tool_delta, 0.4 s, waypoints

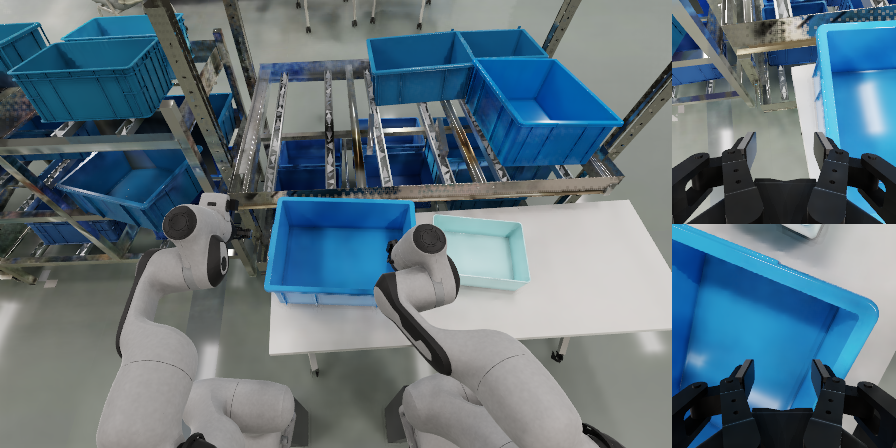R 147 964 456, -9 97 25, 31 26 -91, 51. L -310 875 530, 3 89 46, 100 1 -10, 51. Camera 1182, -2 84 54, 100 3 0

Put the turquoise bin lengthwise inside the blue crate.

R570509486498498482501 L499499492499496501499
